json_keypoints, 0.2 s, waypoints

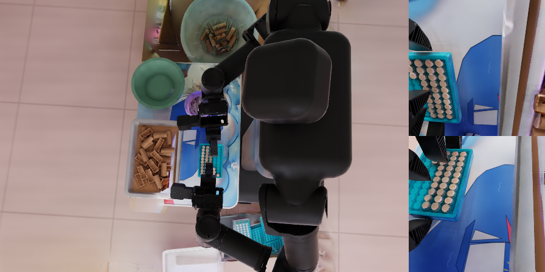R 182 40 51, -6 48 -88, 11 -87 -48, 54. L 193 132 52, -1 -47 -88, 0 -88 47, 55. Camera 208 222 1397, 1 -17 -99, -100 -6 0
{"right": {"points": [189.1, -16.9, 156.7, 178.0, 72.4, 69.1, 186.3, 8.0, 33.7]}, "left": {"points": [194.3, 188.9, 157.7, 193.2, 98.9, 69.8, 193.5, 164.9, 34.3]}}

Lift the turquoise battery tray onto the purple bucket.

{"right": {"points": [187.2, -9.1, 162.4, 175.8, 82.2, 77.4, 183.9, 21.1, 40.9]}, "left": {"points": [192.0, 182.2, 159.9, 189.6, 91.2, 73.8, 190.1, 154.0, 37.8]}}
